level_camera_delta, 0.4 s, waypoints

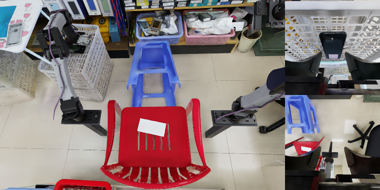R 453 523 515, 0 88 48, 100 1 -2, 87. L -517 822 749, 0 100 -1, -16 -1 -99, 86. Camera 1281, -6 90 42, 100 7 0

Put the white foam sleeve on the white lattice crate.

R500500500 L503441504502499501501
